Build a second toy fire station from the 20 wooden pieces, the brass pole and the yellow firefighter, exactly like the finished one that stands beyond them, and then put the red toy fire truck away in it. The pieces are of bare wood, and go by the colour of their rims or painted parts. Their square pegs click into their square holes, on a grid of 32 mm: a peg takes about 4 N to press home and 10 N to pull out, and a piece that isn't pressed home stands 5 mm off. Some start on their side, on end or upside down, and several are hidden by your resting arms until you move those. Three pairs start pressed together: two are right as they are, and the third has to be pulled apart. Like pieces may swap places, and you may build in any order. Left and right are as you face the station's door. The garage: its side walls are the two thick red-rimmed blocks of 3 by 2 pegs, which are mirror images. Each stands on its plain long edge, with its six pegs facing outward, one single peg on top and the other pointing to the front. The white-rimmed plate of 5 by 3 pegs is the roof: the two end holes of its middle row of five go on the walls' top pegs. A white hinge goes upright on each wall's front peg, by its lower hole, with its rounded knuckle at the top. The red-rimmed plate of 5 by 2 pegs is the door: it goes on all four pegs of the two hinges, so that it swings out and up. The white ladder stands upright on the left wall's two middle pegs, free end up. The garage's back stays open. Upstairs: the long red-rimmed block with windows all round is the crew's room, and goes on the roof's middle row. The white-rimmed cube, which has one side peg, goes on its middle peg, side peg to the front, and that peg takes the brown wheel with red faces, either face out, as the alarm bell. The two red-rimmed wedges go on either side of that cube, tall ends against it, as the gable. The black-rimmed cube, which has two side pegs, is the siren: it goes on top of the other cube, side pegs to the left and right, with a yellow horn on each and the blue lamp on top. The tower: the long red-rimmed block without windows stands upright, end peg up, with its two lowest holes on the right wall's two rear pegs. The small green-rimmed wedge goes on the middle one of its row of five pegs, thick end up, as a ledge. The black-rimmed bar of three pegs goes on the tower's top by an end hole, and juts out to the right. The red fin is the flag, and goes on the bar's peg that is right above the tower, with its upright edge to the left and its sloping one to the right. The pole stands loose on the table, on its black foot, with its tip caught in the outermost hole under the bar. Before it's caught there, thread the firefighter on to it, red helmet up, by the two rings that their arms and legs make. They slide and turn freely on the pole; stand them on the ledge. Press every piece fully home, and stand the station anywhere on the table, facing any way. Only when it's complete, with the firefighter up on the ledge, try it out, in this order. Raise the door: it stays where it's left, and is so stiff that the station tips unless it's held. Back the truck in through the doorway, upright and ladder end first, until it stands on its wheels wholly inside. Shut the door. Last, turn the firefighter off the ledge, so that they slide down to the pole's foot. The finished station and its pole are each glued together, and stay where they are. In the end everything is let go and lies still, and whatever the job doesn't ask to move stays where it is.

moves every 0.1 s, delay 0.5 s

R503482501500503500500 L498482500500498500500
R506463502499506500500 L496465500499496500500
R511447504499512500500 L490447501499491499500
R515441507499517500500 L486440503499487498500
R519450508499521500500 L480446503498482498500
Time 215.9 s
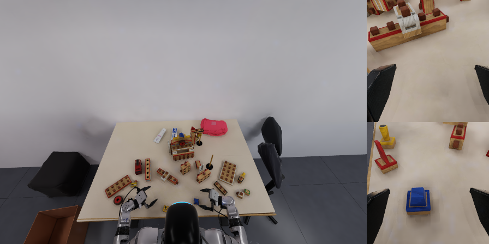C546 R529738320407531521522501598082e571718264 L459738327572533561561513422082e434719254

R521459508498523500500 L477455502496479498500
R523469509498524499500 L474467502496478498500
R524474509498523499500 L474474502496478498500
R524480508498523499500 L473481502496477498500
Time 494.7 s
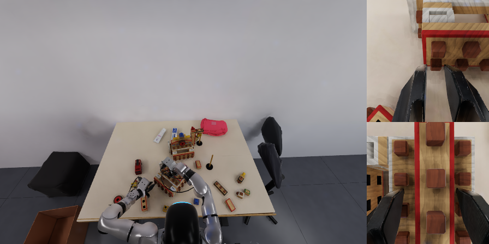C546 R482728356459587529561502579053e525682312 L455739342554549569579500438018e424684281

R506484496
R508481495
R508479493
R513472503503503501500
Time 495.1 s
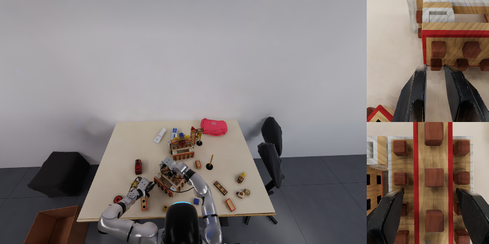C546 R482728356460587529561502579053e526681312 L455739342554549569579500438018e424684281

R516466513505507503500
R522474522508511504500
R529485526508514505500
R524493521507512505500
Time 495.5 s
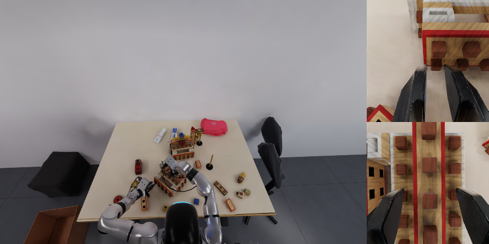C546 R485723355460587530561501579053e530679313 L455739342554549569579500439018e424684281

R523499519508511505500
R527505519509513505500
R522505516508511505500
R521506514509511505500
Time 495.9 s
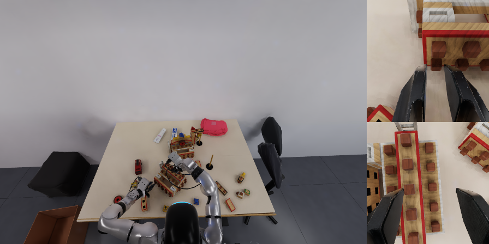C546 R492714359461584538568498573053e535675312 L455739342554549569579500439018e424684281

R525508515510512506500
R523508513509511505500
R523506513510512505500
R526509513511513506500
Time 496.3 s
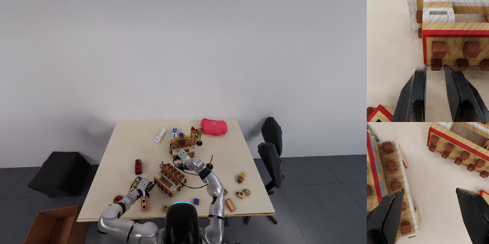C546 R501716365464580549578497563053e542679312 L455739342554549569579500439018e424684281

R525509511510512505500
R524509511511512505500
R527510512511513505500
R527510510510513504500
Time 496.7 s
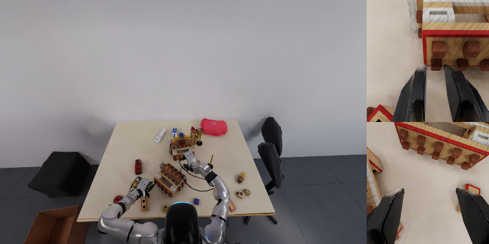C546 R511721369468574560586496551053e551686311 L455739342554549569579500439018e424684281

R522509509510512504500e508520489
R519510507510511503500
R519510506509510503500
R514504506509508503500
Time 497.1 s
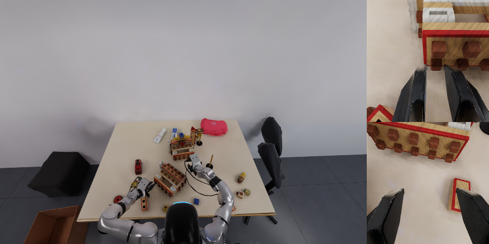C546 R520728372473566570593498538053e557693307 L455739342554549569579500439018e424684281

R509501505506506502500
R506501505505505501500
R504503504504504501500
R506505503504505500500
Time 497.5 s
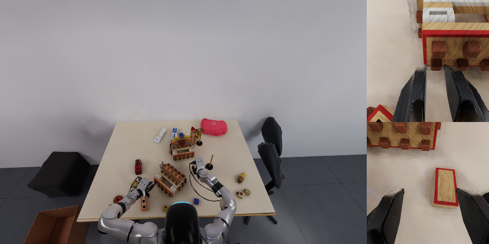C546 R528736373480560578597500525053e561701303 L455739342554549569579500439018e424684281

R505505503504504500500
R505505503503504500500
R506505503503504500500
R505505502503504500500
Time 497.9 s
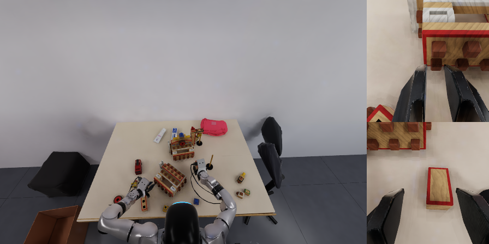C546 R530738374482555582598501520053e561704301 L455739342554549569579500439018e424684281

R504503501502503500500
R504499502502502500500
R503498502
R503498501
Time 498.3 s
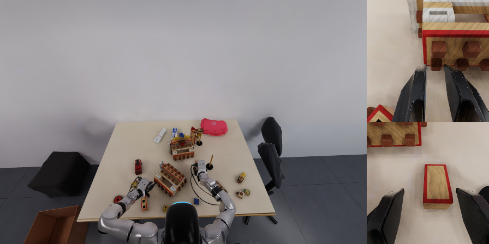C546 R530741374485553583598501518053e560706301 L455739342554549569579500439018e424684281

R503498501
R502498501
R502497501
R502498501
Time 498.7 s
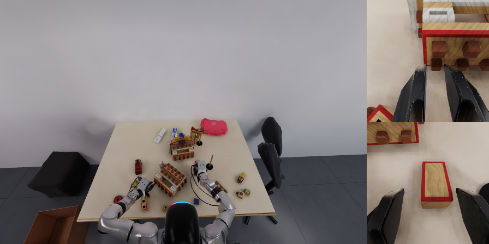C546 R531743375486552584599502516053e560707300 L455739342554549569579500439018e424684281

R502497501
R502497501
R502498501
R502498501
R502498501
R502498501
R502500508
R502503514
R502503512
R504503511
R504502511
R501501512
R504500508
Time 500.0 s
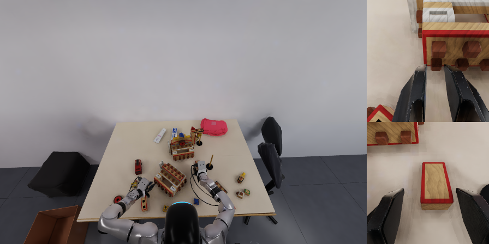C546 R531743376486552584599502516053e559708301 L455739342554549569579500439018e424684281

R503501507
R502501507502501499500
R501501508
R503500507
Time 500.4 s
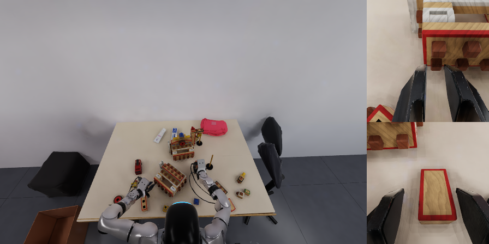C546 R531745379486552584599502515053e555708303 L455739342554549569579500439018e424684281

R503499507
R502499505
R502498503
R501498502
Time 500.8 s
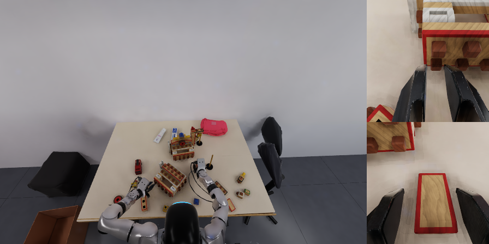C546 R531746382486551585599502515053e552708304 L455739342554549569579500439018e424684281

R500497501
R501497501
R500497501
R502497501
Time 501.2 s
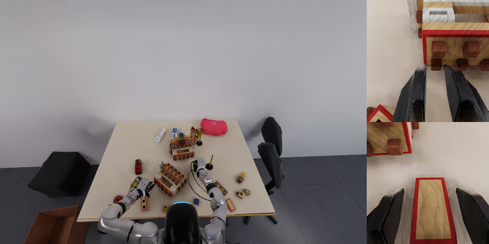C546 R531747384487551585599502514053e550708305 L455739342554549569579500439018e424684281

R502498501
R502498501
R502498501
R502498501
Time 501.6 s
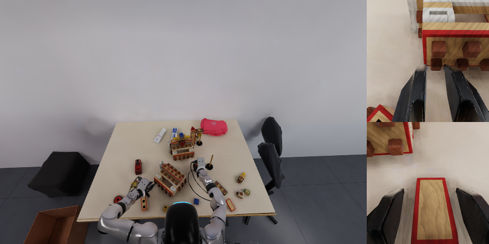C546 R531747384486551585599502515053e550708305 L455739342554549569579500439018e424684281

R502498501
R502498501
R502498501501501499460
R501498501501501499460
R501498501501500499460
R500500500500500499469
R500500500500500500469
R500499500500500500469
R500496500
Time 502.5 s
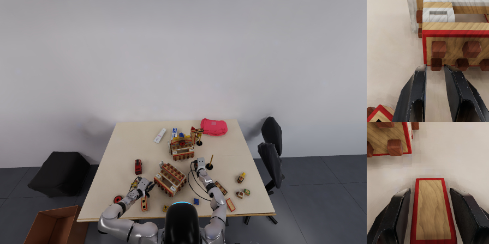C546 R531747384487550585599502514035e550708305 L455739342554549569579500439018e424684281

R500493500
R500489500
R500485501
R499482501
R499480500
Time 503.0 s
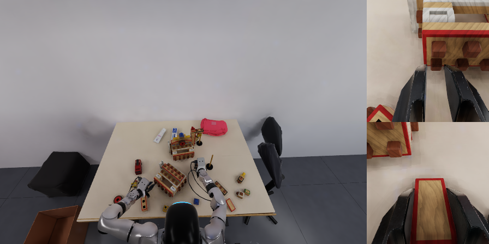C546 R531746384487550586599501514031e550708305 L455739342554549569579500439018e424684281

R499486500
R499492500
R498497500
R499497500
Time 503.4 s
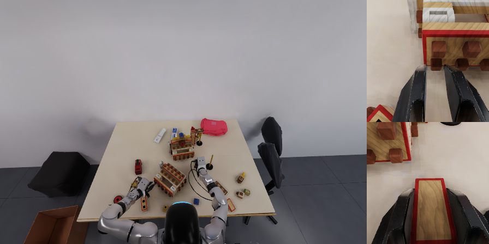C546 R532743384488550586599500515031e552706305 L455739342554549569579500439018e424684281

R500498501
R500498501
R500498501
R499498501
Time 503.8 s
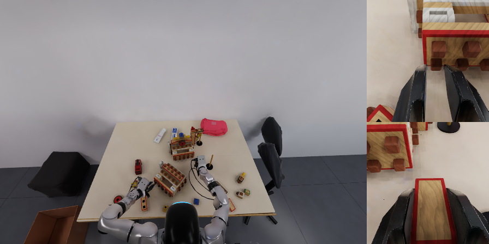C546 R531739384487550585599500515031e553704306 L455739342554549569579500439018e424684281

R499498501
R499497501
R499497501
R499497501
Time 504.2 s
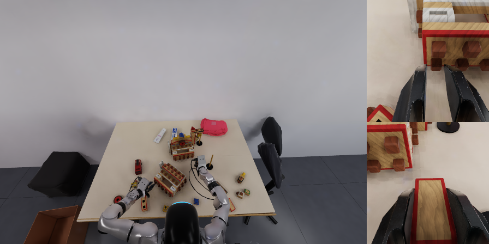C546 R532739384488550586599500514031e553704306 L455739342554549569579500439018e424684281

R498498500
R490485500500497501490
R481473500500494502490
R471471498499491502490
R464476496499489503490
R464482496499488503490
R461483494499487503490
R460484493499487502490
R462485492499487501490
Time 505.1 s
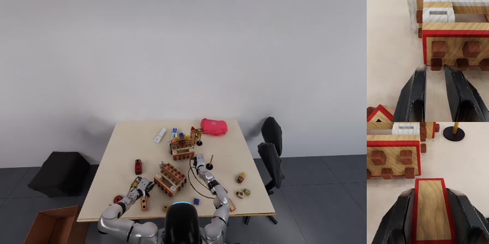C546 R528734384484550585598500519031e553702306 L455739342554549569579500439018e424684281

R461485490499486501490
R462484489499486501490
R463485488499487501490
R464483486499487501490
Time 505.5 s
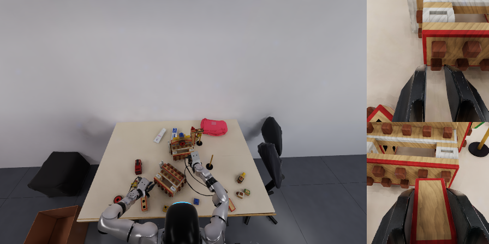C546 R518728383473550582595501531031e552699308 L455739342554549569579500439018e424684281

R464482485499486500490
R464482484499486500490
R466483483499487500490
R467483481499487500490
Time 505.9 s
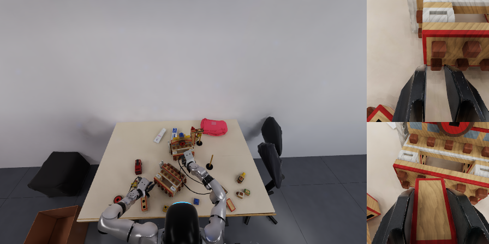C546 R503722380458550576588501547031e548695311 L455739342554549569579500439018e424684281

R468482480499487500490
R469485479499487500490
R473490480499489499490
R477493481499490499490
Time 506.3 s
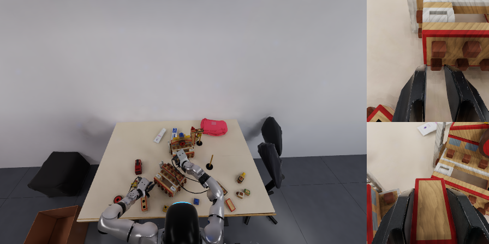C546 R492716376448550569580500560031e544692312 L455739342554549569579500439018e424684281

R481494484499492500490
R487496489499494501490
R491502493499497501490
R495506496
